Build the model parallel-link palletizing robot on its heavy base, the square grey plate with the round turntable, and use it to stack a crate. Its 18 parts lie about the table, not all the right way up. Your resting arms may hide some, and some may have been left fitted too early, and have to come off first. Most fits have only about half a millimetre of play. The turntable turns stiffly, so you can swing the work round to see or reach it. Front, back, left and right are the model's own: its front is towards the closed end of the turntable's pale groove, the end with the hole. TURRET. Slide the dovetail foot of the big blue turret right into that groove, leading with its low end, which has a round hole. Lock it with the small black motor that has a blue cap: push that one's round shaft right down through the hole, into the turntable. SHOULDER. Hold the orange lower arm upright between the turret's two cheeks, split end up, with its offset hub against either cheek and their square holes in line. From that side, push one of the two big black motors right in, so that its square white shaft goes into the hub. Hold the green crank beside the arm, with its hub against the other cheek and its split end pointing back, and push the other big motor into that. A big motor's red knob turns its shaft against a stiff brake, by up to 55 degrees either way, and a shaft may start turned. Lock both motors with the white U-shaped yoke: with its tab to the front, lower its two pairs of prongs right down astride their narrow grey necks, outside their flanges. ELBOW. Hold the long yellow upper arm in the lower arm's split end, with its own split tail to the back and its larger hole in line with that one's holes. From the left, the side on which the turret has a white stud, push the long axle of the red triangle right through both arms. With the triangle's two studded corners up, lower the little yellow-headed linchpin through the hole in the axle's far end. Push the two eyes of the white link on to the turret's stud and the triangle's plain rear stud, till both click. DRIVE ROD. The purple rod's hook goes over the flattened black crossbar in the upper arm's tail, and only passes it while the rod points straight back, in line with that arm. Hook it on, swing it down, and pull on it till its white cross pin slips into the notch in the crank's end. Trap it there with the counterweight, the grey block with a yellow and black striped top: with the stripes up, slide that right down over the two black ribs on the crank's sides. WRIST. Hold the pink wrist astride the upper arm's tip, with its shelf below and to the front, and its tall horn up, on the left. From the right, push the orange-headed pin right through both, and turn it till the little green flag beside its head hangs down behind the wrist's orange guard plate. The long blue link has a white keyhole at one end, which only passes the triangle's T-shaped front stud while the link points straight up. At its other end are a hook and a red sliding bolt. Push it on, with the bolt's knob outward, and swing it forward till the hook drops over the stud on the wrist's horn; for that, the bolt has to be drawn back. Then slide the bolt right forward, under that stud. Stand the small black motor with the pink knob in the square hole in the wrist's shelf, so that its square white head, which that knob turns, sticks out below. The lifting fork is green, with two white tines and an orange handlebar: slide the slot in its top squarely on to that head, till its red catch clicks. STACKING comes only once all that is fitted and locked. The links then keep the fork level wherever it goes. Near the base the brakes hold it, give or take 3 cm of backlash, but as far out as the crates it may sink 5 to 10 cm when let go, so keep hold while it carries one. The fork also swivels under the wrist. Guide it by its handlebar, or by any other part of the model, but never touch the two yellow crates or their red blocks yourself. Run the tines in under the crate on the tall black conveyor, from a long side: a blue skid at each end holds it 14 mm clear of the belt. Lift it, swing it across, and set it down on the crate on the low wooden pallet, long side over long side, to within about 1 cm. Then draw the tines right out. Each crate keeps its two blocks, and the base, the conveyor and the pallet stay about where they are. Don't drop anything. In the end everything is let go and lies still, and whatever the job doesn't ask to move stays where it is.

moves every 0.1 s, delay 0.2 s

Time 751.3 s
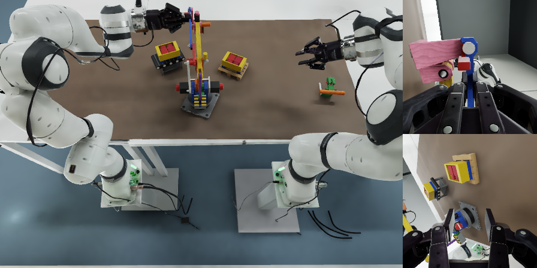C565 R601694427427561530545576453043e613607302 L487659451600498503498400493010e389608344

R541513488481509505500
R537511488483508505500
R539512489483509505500
R541513488482510505500
R537511488483509504500
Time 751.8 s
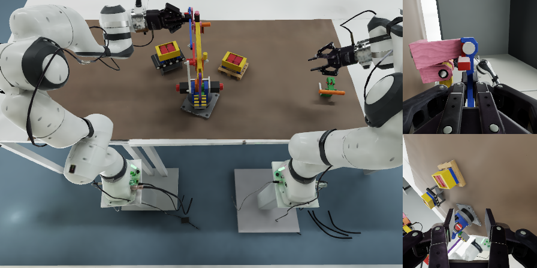C565 R616699423428564526535566434043e614606309 L487659451600498503498400493010e389608344

R539511488482509504500
R540512488482509504500
R538510489483509504500
R540512488482509504500
R541512488482510504500
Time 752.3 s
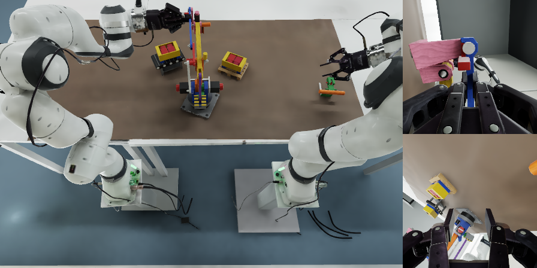C565 R631705419428567521524552418043e615605319 L487659451600498503498400493010e389608344

R538511488483509504500
R539511488483510504500
R541512488482510503500
R538510489483510503500
R540511488483510503500
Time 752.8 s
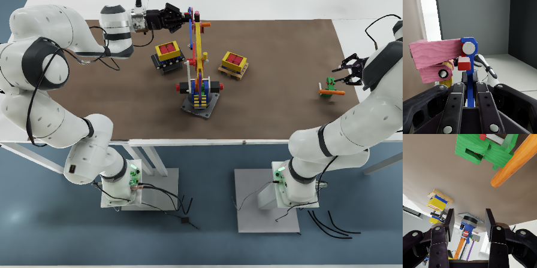C565 R646710415429568516512534407043e619607330 L487659451600498504498400493010e389608344

R541511488482510503500
R538510488483510503500
R535510489485509502500
R530509490487507502500
R524507491489506502500
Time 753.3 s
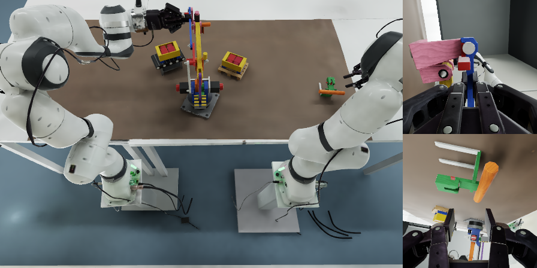C565 R660716412430570511499515401043e623610342 L487659451600498504498400493010e389608344

R520504492491505502500
R516502493493505502500
R510502494495504502500
R505502494496503502500
R502503495497502503500
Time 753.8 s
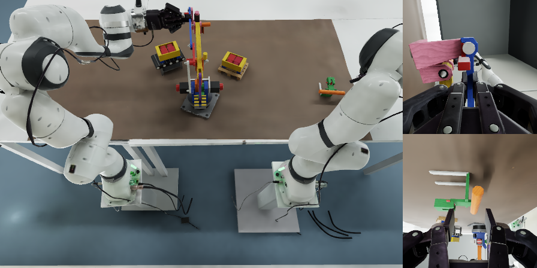C565 R669720410431572508492503400043e627614350 L487659451600498504498400493010e389608344

R500503495498502503500
R500504496498502502500
R500503496498502502500
R501500497499502502500
R501498498
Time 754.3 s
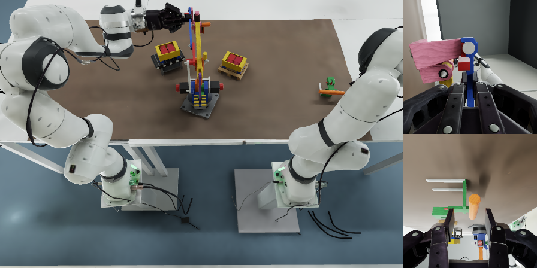C565 R670723409431572506491500400043e628615352 L487659451600498504498400493010e389608344

R501496499
R501495499
R501495499
R500496499
R499496499
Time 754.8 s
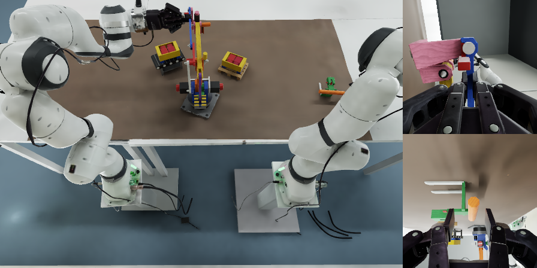C565 R670724408430572506491499400043e628615353 L487659451600498504498400493010e389608344

R498497500
R498497502
R498498502
R498499503
R498499502
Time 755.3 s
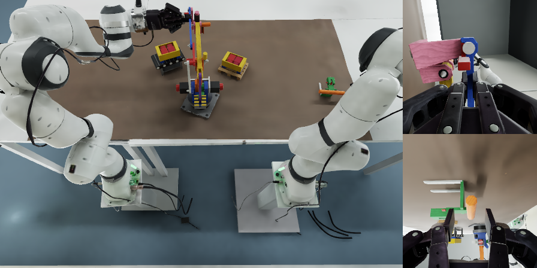C565 R670723408430571506490498401043e628615352 L487659451600498504498400493010e389608344

R498499502
R498499502
R498500501
R499500501
hold
hold
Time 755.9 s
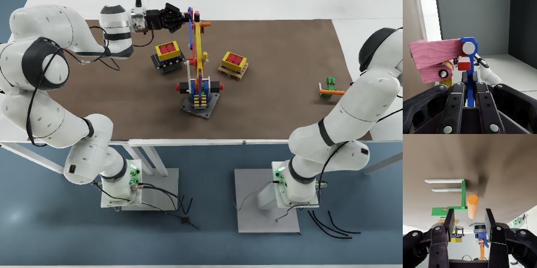C565 R670723408429571507489499401043e628615352 L487659451600498504498400493010e389608344

R491507499
R486513499
R483515499
R483517499
R485516499
R487514500
R489511500
R490509500
